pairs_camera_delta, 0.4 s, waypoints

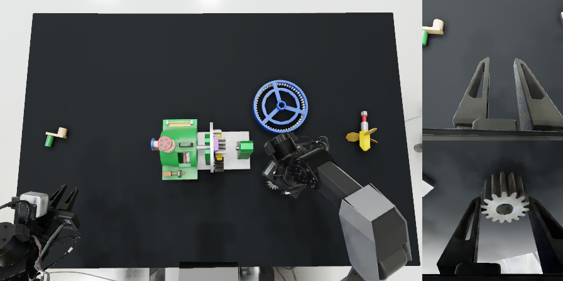R 182 121 800, -10 27 96, 80 60 -8, 42. L -335 118 654, 13 -69 72, 99 15 -3, 21. Camera 853, 0 -14 -99

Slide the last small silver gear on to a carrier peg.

R: position x=-9 y=-19 z=-60 rotation rx=+7.4 ry=-15.8 rz=-2.7 grip=-42 | L: position x=+0 y=+0 z=+0 rotation rx=+0.0 ry=+0.1 rz=+0.0
